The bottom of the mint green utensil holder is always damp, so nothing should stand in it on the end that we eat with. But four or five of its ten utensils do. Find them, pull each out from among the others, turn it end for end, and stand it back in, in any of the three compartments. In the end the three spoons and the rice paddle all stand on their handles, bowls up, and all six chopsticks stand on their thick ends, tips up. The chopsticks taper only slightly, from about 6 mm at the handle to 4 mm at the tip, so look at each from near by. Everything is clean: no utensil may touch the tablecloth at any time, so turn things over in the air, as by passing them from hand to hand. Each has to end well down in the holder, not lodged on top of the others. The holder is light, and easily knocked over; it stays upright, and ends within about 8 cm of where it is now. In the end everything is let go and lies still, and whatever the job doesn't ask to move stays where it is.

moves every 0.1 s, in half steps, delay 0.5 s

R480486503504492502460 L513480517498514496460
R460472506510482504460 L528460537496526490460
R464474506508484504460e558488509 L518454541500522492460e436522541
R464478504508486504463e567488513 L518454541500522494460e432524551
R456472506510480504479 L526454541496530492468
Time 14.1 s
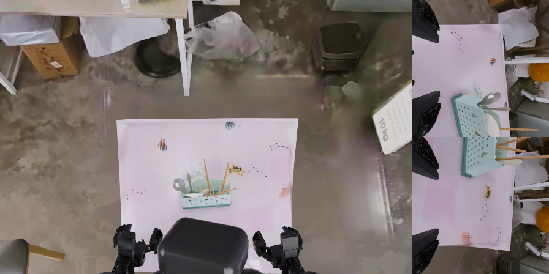C564 R550815313485562577599503517082e568739186 L440811316512559580599500486082e421739188

R462480502508484504490 L520454541500524492478
R464478504508486502500 L516454543500522494489
R456472504510482504500 L526454543496528490500
R464474506508484504500e529498515 L518454543502522494500
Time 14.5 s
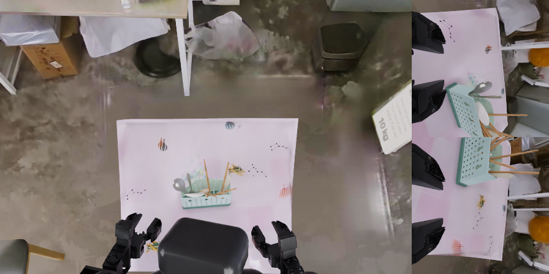C564 R543809315475556579596503527041e574737188 L445805321529561574595492470039e412743195

R464474506508484504500e529502517 L516456543500522494500
R456468508512482503500 L528454541496528490500
R462472506510486504500 L516456543500522494500
R464476506508484504500 L516456541500522492500
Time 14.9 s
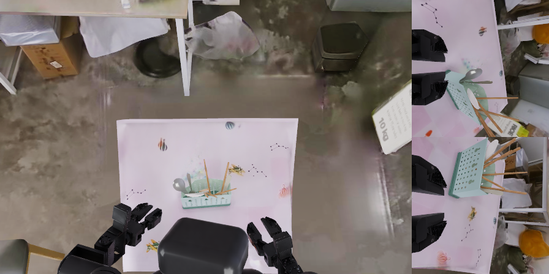C564 R535804316464550579592503539032e580737190 L451796328547561564586484452018e403749208

R456470506510480504500 L528454541496530490500
R466474508508484504500 L520458539500522494500
R460472506510484504500 L522464541500524492500
R450464508514480505500 L534468543493534486500
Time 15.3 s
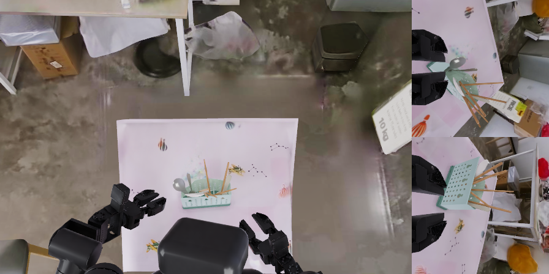C564 R528799317455544578587502549032e585737193 L455788336560559554576479439018e395754226

R466478506508486504500 L530500553495532488500
R490496502 L528532547498528492500
L521544527496522494500
L513538519498514496500
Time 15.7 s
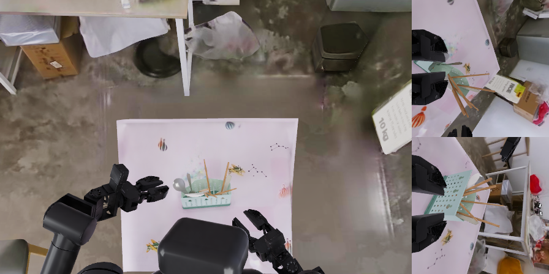C564 R520793318445537575581501559032e588739196 L461781342573555539561471427018e389753244

L507538514498508498500
L508536510498506498500
L508528508500506498500
L506520506
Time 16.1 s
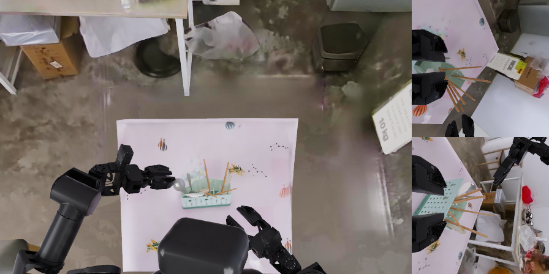C564 R516790319440534573577500564032e589741198 L467784350584550522543465417018e387751259

L504516506500504500500
L504514504
L502514506500502498500
L504512504498504498500
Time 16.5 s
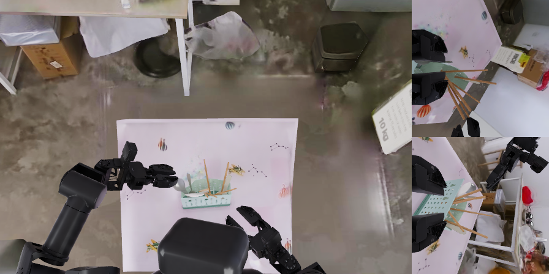C564 R516790319440534572577500564032e589741198 L468791352585549517538464415018e388751264

L502514504
L502506504
hold
hold
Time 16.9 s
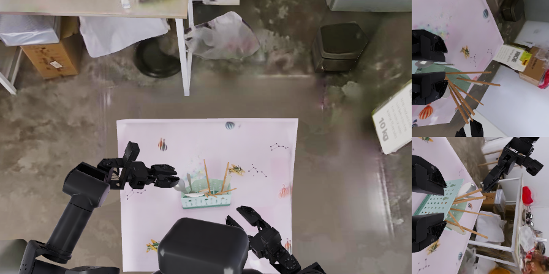C564 R516790319440534572577500564032e589741198 L468794353586549515536463414018e390752265

hold
hold
hold
L512508503502512496500
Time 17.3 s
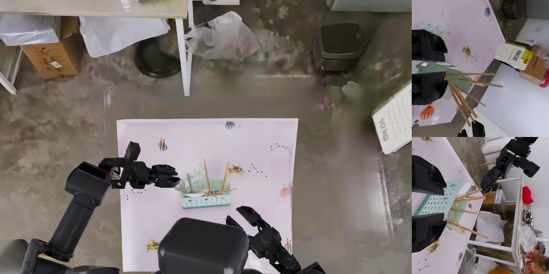C564 R516790319440534572577500564032e589741198 L469796354586549514535462414018e391752267

L522516507504524492500
L531522511502522494500
L533520511502514496500
L530516507502510496500
L516510501500506498500
L512506501
L512506501
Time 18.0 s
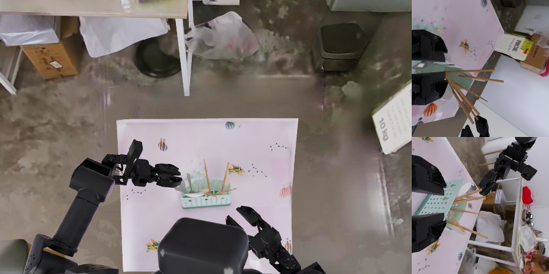C564 R516790319440534572577500564032e589741198 L472798354589545504523463410018e394753272

L516508499
L514508501
L514508501
L512506501
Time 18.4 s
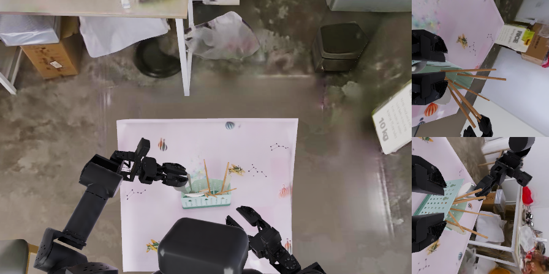C564 R516790319440534572577500564032e589741198 L477801355590544499517463409018e398754276

L510506502
L506504502500500500482
L502502500500500500482
L500500500500500502489
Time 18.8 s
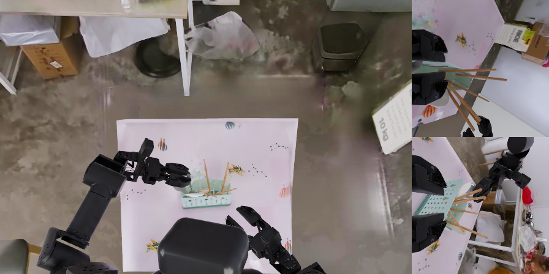C564 R516790319440534572577500564032e589741198 L480802355590544499517463409018e399755276

hold
hold
hold
hold
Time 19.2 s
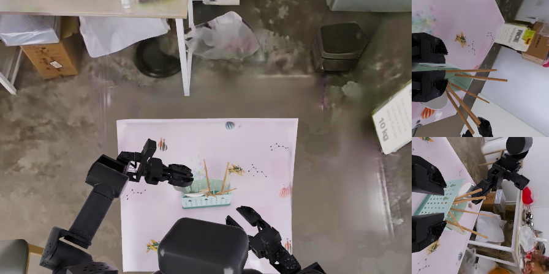C564 R516790319440534572577500564032e589741198 L481803355590543499517463409002e400755277

hold
hold
hold
R500492502494502508500 L502476502
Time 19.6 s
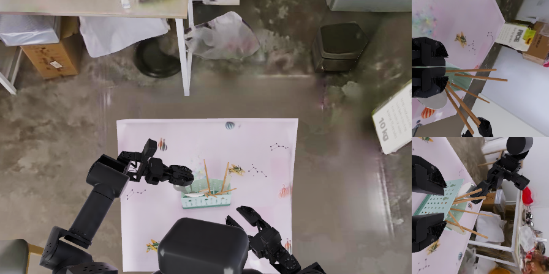C564 R516790319440534572577500564032e589741198 L481803355590544499517463409002e400755277

R500486504491504516500 L502452502
R502480508491504518500 L504436506
R502482508489504519500 L502440506
R502480510489506519500 L502440504
R502480510491506518500 L500440504
R502480508491506518500 L500438504
R502480508489506519500 L500438504
R502480510489504519500 L500438502
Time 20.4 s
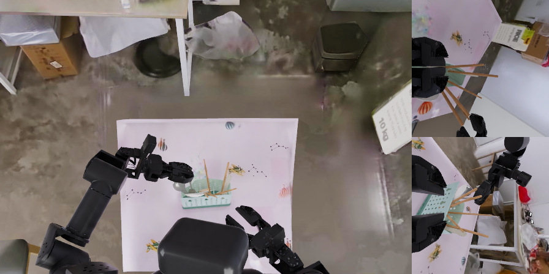C564 R515788319437532571577515562032e588741198 L482793355590545499518462409002e398753278

R502480510491504518500 L500438502
R504482510493506516500 L500432502498496496499
R502484508493506514500 L500426500496494492499
R502488506493504512500 L500438500498494492499
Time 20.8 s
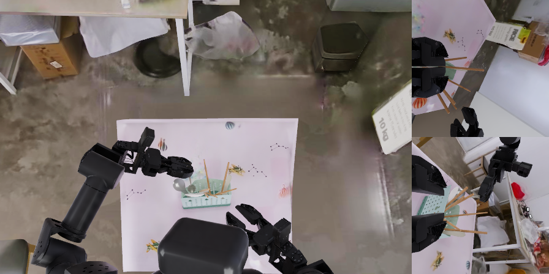C564 R515784320435529570576532557032e585743197 L482781356590544499518462409002e396751280

R504488506494504510500 L500438498494492490499
R504488506494504510500 L500430494489488486499
R502486506493504512500 L502422494489486484499
R504492506496502508500 L502452494494492490499
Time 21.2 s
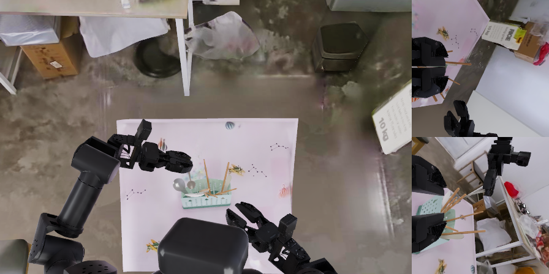C564 R515781321434525570572545552032e583744197 L482768355590543500519460410002e396749282

R504490508494504510500e508500506 L500464492489488486499
R502486508491506516500e508502506 L500462490481480479499
R504484508489504517500 L499464486479478473499e537542468
R504486508489504517500 L497476488481478473499e538542462
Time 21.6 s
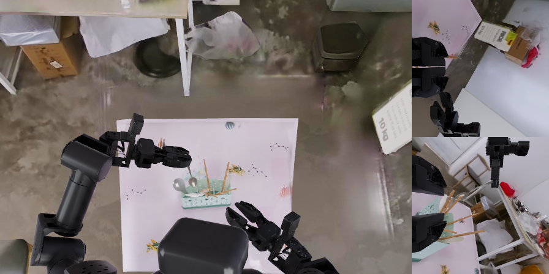C564 R515778322433523570569554548032e582745197 L482755355593536505523453415002e398750282

R506484510491506516500 L495494486479478475499
R504484508489506519500 L499500486477476473499
R504486508489506519500 L497504486477476473499
R504486510489506519500e508502506 L495510486477478473499
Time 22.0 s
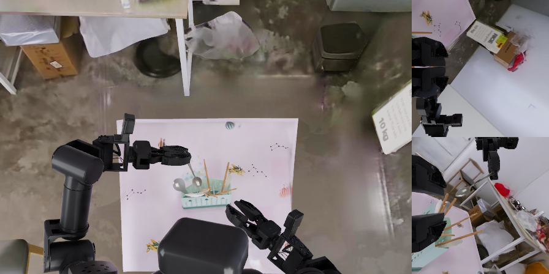C564 R514775323431520570563564543032e582745198 L482747353596525513526442423002e404756279

R504486510489506519500e512500507 L495514486477478473499
R504488508489506517500 L497516484477476473499
R502486508489506517500 L497516484479476473499e528520409
R504486508489506519500 L497516486479476473499e512512399
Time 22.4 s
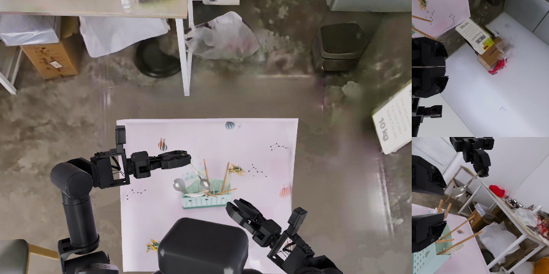C564 R514771324431516571555575536032e582747199 L482746351596511527526427437002e415765270

R504486508489506519500 L499526482475478477499
R504488508487504517500e508500506 L501522480477480475499
R502486508487504519500e512498505 L497516484479478473499e530496407
R504486508489506519500 L495518486477476475499e522488403
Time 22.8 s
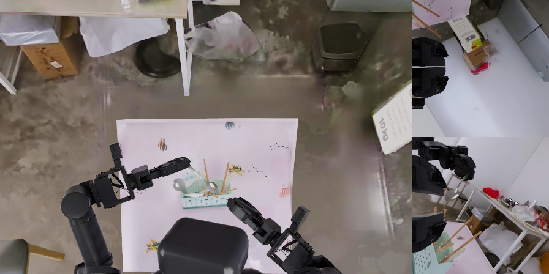C564 R514768325432513572545585528032e582747199 L481748349591498542520414453002e425771257

R502486506489506519500 L501524480475478475499
R502486506489506519500 L503520480477478475499
R502494504492504510500 L501512488485488485499e491480438
R502496506494502508500e512496503 L503510486487490487499e490480448
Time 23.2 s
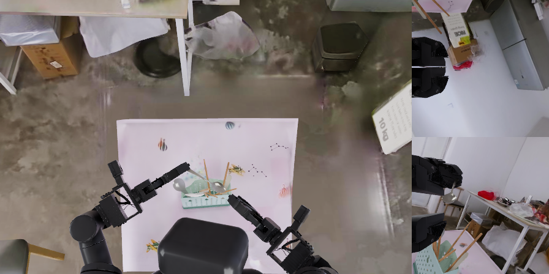C564 R514764326432509573533593519032e582748200 L480751347582491557511405470002e431772239

R502490506493504512500e512496503 L501510488487486485499
R500492504492504510500 L503512486485486483499
R498492502491504512500 L500512490485486483499e502476450
R500490504491504514500 L499512488485484483499e494472448
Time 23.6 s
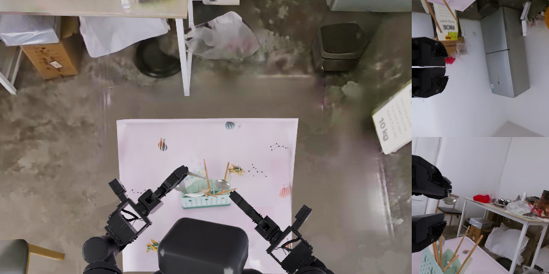C564 R514762327433506574522597512032e582748200 L480755344571489569500401485002e436769223

R502492504493502512500 L503514486485486485499
R502496504496502506500 L505508488492494490499
L502504496e496494490
Re506496500 Le488498497
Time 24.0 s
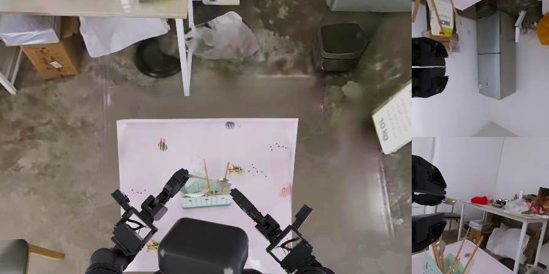C564 R514759328434505575514599506032e583748200 L479756343562488577490401493002e437765214

Re508496502
hold
hold
hold
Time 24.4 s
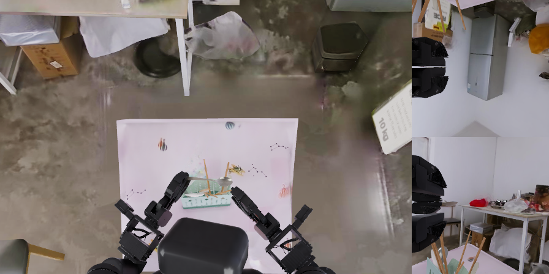C564 R514758328435503576508600503032e582748200 L479758342557489582484401498002e437761208

hold
R485500517490500500500
R471500529484500499500
R469490531488498499500
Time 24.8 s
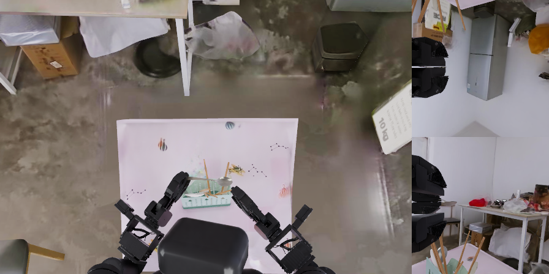C564 R514758329435503576509600503032e582749202 L479758341557489582484401498002e436761208

R475492527
R481496523
R485502519
R489504517
R491502514e507508518
R491502512e509506518
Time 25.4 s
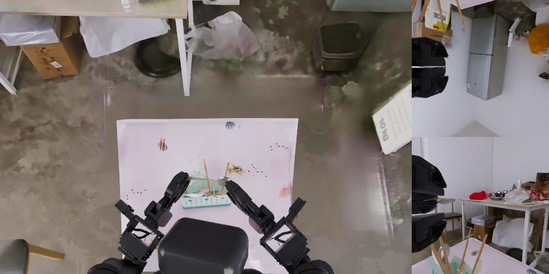C564 R509758334435511575510599493032e581754207 L479758341557489582484401498002e436761207

R489504513
R491504512
R494502510
R498502504500500500469
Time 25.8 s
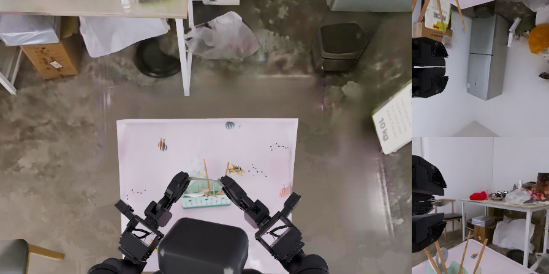C564 R506758337435511575509599493032e580757211 L479758341557489582484401498002e436761207

R500502502500502500469
R502502502500502500477
R502502502500500500492e508498502
R502502502500500500492e510498504
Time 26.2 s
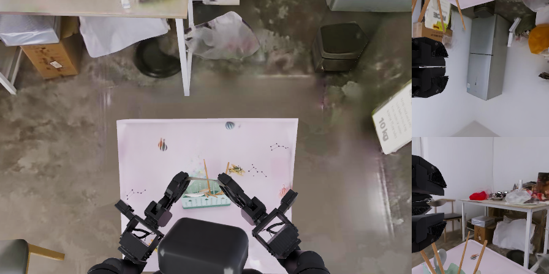C564 R504759339435511575509599494032e581758213 L479758341557489582484401498002e436761207

R500502502500500500492
hold
hold
hold
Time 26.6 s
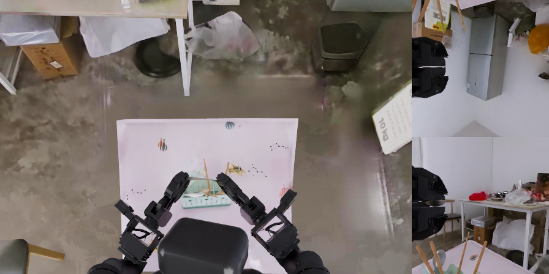C564 R504759339435511575509599494009e580759214 L479758341557489582484401498002e436761207

hold
L500500500500500500518
L500500500500500500518
L500500500500500500514
L500502500500500500506
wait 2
